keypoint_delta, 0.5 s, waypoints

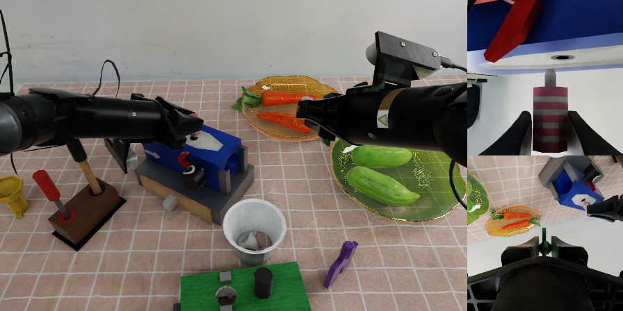R 109 292 355, -35 59 72, -92 -35 -16, 17. L -82 367 446, 69 48 54, -61 0 79, 20. Camera 529, -2 71 70, 100 3 0

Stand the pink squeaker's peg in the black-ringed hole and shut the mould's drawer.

R502500500482494497513506502 L496501499513495487490495518
